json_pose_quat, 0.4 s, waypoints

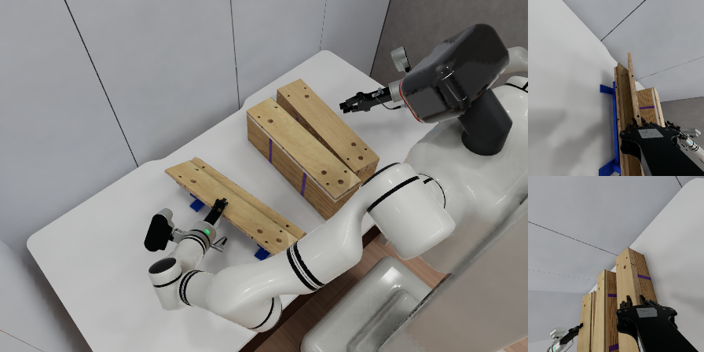R 393 -211 126, 62 63 -47, -9 -54 -84, 24. L 374 277 123, 45 -69 -56, 9 -59 80, 12. Camera -90 553 1032, 42 -38 -82, -67 -74 0
{"right": {"position": [0.393, -0.211, 0.126], "rotation": [0.439, -0.834, 0.195, -0.270], "gripper": 0.024}, "left": {"position": [0.374, 0.277, 0.123], "rotation": [0.428, 0.872, 0.146, 0.189], "gripper": 0.012}}

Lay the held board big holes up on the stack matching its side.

{"left": {"position": [0.373, 0.273, 0.136], "rotation": [0.419, 0.877, 0.142, 0.190], "gripper": 0.000}}
